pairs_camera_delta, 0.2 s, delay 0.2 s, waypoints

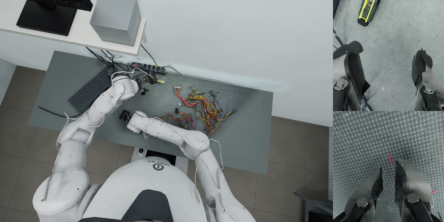R -193 68 866, -18 4 98, 46 -88 12, 12. L -139 -163 779, 26 -24 94, 37 92 14, 50. Camera 900, 0 -14 -99

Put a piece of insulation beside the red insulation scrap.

R: position x=+62 y=-37 z=-23 rotation rx=-0.3 ry=+0.1 rz=+0.2 grip=+2 | L: position x=-102 y=+42 z=-43 rotation rx=+0.0 ry=+8.5 rz=-13.5 grip=-1
